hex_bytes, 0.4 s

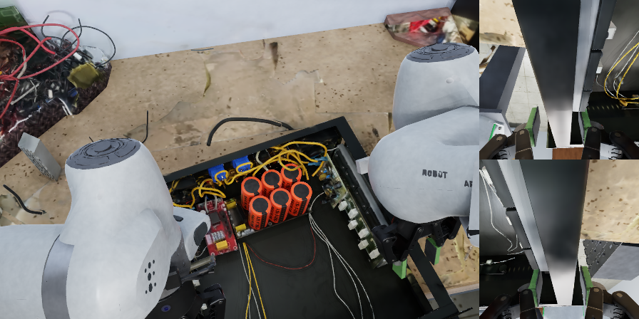R 270 671 195, 15 90 -42, 94 1 35, 51. L -73 665 69, 15 90 -40, 93 0 36, 52. Camera 771, 0 87 49, 100 0 0

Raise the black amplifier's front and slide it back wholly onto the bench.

7F7801807800800800679800800800800800800676
